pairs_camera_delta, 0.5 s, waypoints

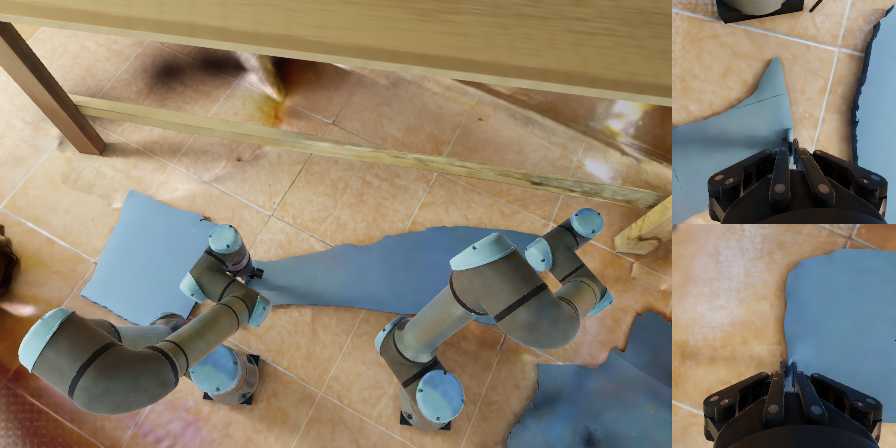R 628 118 1515, 1 39 92, -99 -10 5, 11. L -272 160 1499, 0 40 92, -96 -25 12, 9. Camera 1471, 0 -39 -92

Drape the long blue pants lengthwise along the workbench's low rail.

R: position x=-1 y=-7 z=-72 rotation rx=+1.3 ry=+0.0 rz=+1.2 grip=-11 | L: position x=+23 y=-38 z=-65 rotation rx=+1.5 ry=-0.3 rz=-0.1 grip=-9
